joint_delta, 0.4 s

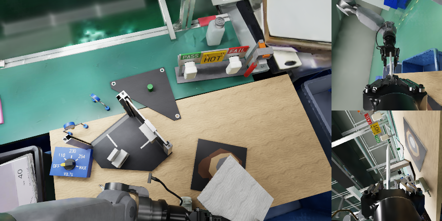R joints -74 -9 -21 124 145 -18 -59, 298 -147 132, 55 83 8, -23 25 -94, 29. L joints 105 69 -37 -133 -4 -14 -53, 287 -65 159, 9 -95 -30, -27 27 -93, 5. Camera 363 114 768, 28 7 -96, 23 -97 0

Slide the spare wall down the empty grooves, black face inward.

R495493491495490495476501 L501499500499502500498495
